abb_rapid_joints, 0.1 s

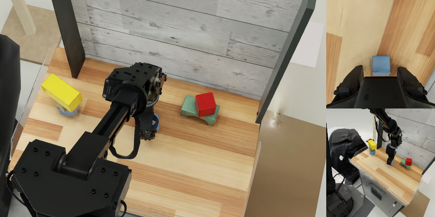R joints -4 18 22 2 49 -110, 318 -20 31, 2 0 -100, 96 26 2, 55. Camera 6 -120 846, 38 9 -92, 23 -97 0
MoveAbsJ [-3.9,17.7,22.1,2.0,49.3,-110.5], vmax, fine, tool0;
g_MoveTo 55.1;

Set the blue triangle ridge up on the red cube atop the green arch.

MoveAbsJ [-3.3,18.9,22.3,1.6,48.2,-110.1], vmax, fine, tool0;
g_MoveTo 56.2;
